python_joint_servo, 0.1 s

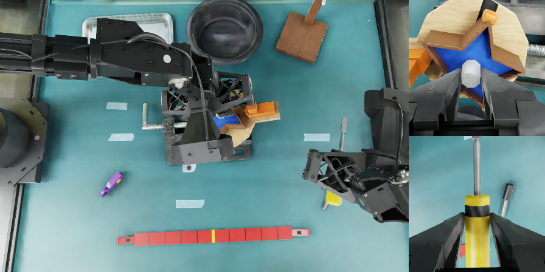R joints 26 -9 26 -10 84 133, -83 -213 176, 24 -7 -97, -27 -96 1, 22. L joints 5 17 2 0 56 89, 38 -15 125, 2 -26 -96, -7 96 -27, 18. Camera -139 0 674, 23 2 -97, 0 -100 -2
right.servo_j([0.450, -0.164, 0.450, -0.176, 1.459, 2.328])
right.gripper.move(0.022)
left.servo_j([0.079, 0.289, 0.030, 0.001, 0.975, 1.558])
left.gripper.move(0.018)

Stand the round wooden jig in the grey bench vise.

right.gripper.move(0.000)
left.servo_j([0.083, 0.280, 0.050, 0.003, 0.972, 1.561])
left.gripper.move(0.000)
